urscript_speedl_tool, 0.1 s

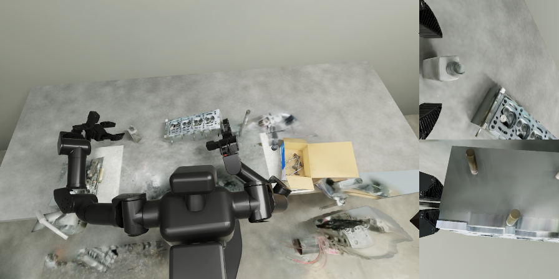R 79 1136 754, -3 32 95, -33 -90 29, 9. L -539 1090 670, 53 67 52, 70 0 -71, 86. Camera 1277, -2 88 48, 100 2 0

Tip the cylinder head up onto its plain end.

speedl(in_tool([0.014, -0.009, -0.005, 0.13, -0.02, -0.11]), a=5) # right
rq_move(255) # right
speedl(in_tool([0.000, 0.000, 0.000, 0.00, 0.00, 0.00]), a=5) # left
rq_move(44) # left
